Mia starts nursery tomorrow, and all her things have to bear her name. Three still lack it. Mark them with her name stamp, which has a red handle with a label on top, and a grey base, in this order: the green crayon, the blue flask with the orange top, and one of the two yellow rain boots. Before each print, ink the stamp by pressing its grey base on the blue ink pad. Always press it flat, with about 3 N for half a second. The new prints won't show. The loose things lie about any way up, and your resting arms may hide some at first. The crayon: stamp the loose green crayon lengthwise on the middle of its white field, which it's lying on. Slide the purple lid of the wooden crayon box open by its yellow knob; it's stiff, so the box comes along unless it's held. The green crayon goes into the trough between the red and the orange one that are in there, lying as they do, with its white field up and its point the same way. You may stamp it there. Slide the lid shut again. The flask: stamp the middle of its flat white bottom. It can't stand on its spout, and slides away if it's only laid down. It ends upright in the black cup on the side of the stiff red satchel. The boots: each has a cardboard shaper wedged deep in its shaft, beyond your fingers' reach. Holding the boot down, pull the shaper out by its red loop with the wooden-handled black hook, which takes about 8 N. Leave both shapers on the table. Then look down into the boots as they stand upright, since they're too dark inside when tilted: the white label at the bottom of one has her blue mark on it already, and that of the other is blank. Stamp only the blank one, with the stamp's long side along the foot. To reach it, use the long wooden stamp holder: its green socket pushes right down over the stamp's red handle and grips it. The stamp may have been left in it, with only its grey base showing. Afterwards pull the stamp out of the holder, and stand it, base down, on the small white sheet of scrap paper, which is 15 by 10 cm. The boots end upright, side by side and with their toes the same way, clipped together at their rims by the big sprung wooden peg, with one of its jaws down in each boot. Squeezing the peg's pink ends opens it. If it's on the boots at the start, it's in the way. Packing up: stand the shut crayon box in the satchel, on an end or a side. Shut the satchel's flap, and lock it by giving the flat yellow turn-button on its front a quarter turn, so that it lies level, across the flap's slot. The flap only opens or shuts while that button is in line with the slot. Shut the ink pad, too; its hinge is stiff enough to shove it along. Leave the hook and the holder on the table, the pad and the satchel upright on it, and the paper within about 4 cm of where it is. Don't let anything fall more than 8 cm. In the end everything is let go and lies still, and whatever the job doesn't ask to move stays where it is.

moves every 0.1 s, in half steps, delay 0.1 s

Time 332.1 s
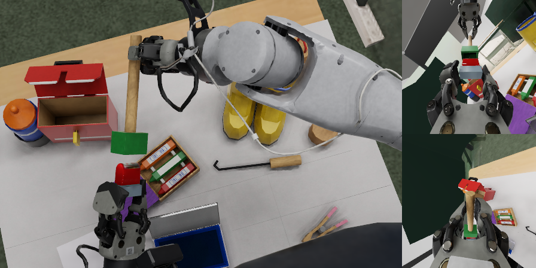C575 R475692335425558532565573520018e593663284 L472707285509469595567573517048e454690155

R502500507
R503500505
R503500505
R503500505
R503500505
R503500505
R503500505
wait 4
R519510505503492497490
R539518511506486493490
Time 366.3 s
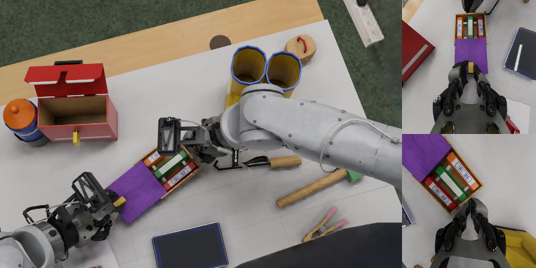C575 R495759313447585500500500600000e592674277 L463753282564559549563496423011e416679181

L544498535e512514530
L544498535e512512530
L543498533
L543498533
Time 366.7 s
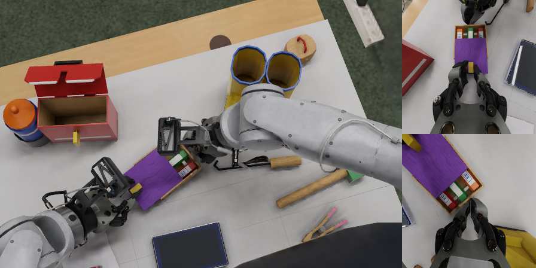C575 R495759313447585500500500600000e592674277 L471753289564559549563496423011e419682187

L538498529
L534498526
L524498517
L518498511
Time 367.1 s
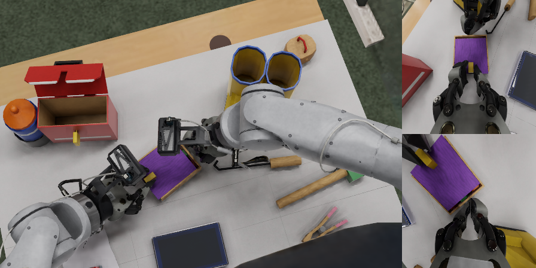C575 R495759313447585500500500600000e592674277 L477753294564559549563496423011e423684191

L510498507
L507498504
L508498502
L508498502
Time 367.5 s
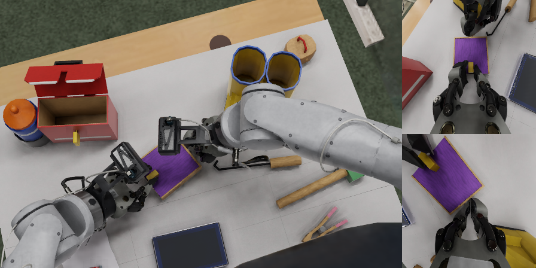C575 R495759313447585500500500600000e593673278 L478753295564559549563496423011e423684191

L506498502
L506498502
L508498502
L508498502
R503500503 L502498499
R510500507 L499498496
R531464507500496500500 L497468495
R554428509 L497438495
R567426504508478502514 L517400513517514513490
R571446491513458504512 L537384525530526527490
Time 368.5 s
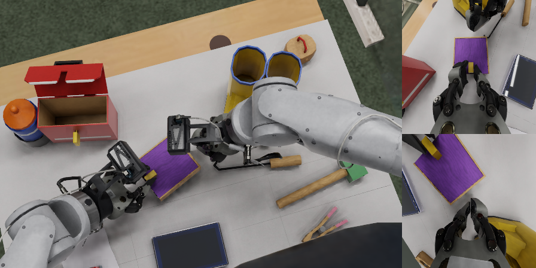C575 R500751311447584496494501600001e600670278 L478746294564560549562498421011e421683191

R588468475516444502513 L556372536540536534490
R599474463515436504505 L562372538543540539490
R612490464510454503509 L560376537543542541490
R613502467504474501507 L558378539545542541490
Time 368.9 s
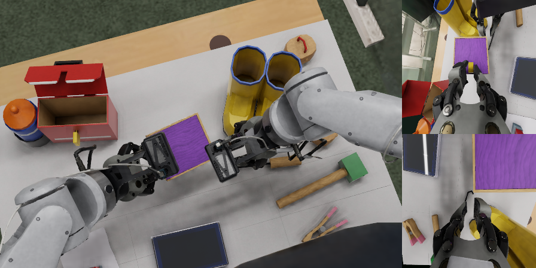C575 R516744303448583482454491589016e614663276 L487723300560563549537533413011e417679197

R615512466499486502519 L540394534542542543490
R616518462498492501516 L526408528540544542490e470440571
R628520459496494499510 L502428523538546544490e458422561
R636520452494494498500 L480444519537546547490
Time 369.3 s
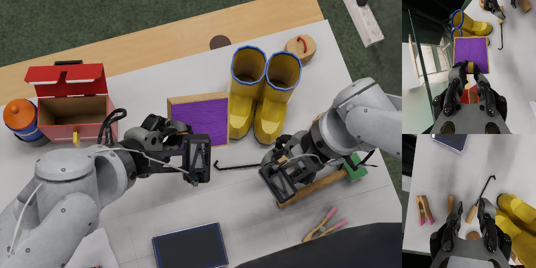C575 R537745294448582475444490582035e628658269 L494705305556567549495562422011e414671209

R633518456491496495507 L468454518537544547490
R626516458489496495507 L467458514535544547490e460404531
R605510465491496495512 L457466513532544550490e461394527
R595512470491498493508e525466478 L446470516531542554490
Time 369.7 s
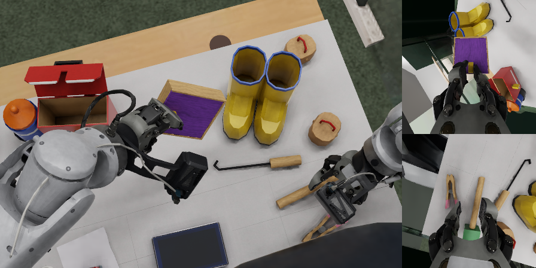C575 R560748284450580466439496579044e639651260 L488697309548572549450569447011e406654216

R567508483495498495507e516474488 L422486518526538557490
R549504497 L404500517523532560490
R524500504 L379518518518524563490
R513502506 L371528516513518564490
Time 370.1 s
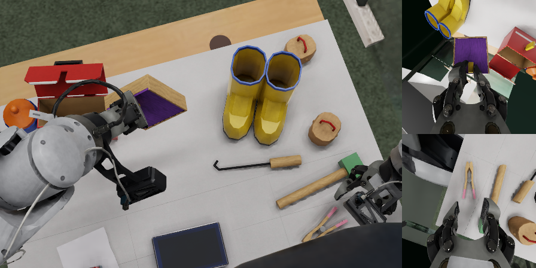C575 R571750279453580462438500578052e642647257 L471696312530580552415547476011e402638218

R502500507 L365534517512514563490
R502500507 L367534515512516561490
R504500507 L406536511507510543490e499458502
R504500507 L443538505504504524490e505466512
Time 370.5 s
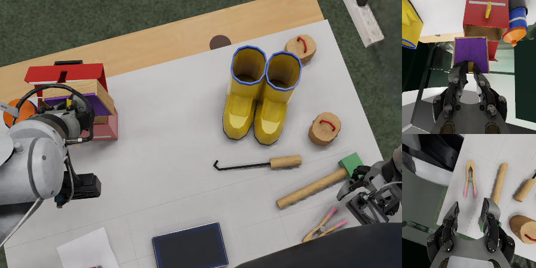C575 R572750279453580462438500578052e642647257 L445703315500582557401508489011e400630217

R502500507e497490510 L480524505503504511490
R502500507e497490510 L493514502
R504498509 L503502503
R501498511 L503500503e503490505
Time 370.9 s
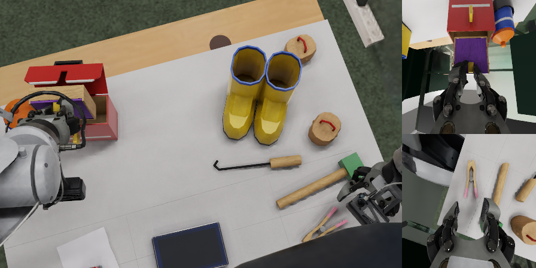C575 R572750279453580462438501578052e642646258 L440707315495581558400500490011e401626218

R502500507 L503500503e503490505
R502500507 L503496503
R502500507 L503496505
R502500507 L503496503
